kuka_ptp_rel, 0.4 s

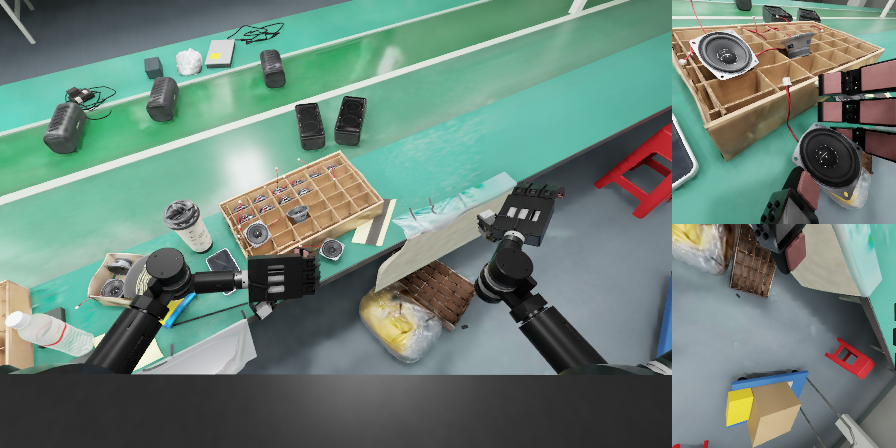R joints 122 -78 -127 -68 -64 63 66, 623 -508 121, 76 11 -64, 14 -99 0, 117, tips -37 84 167, 68 210 227, 66 238 202, 64 257 169. L joints 62 82 114 63 87 62 129, 496 136 55, -25 -35 -90, -80 60 -1, 48, tips -25 -97 158, -18 -161 172, -34 -168 137, -35 -184 108. Torso joints 16. Base. Camera 113 -2 906, 56 1 -83, 0 -100 -1

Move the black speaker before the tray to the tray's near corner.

L: PTP_REL {A1 -6.53, A2 -6.58, A3 1.93, A4 -6.21, A5 -7.59, A6 17.77, A7 6.15}
L: GRIP(47.0)
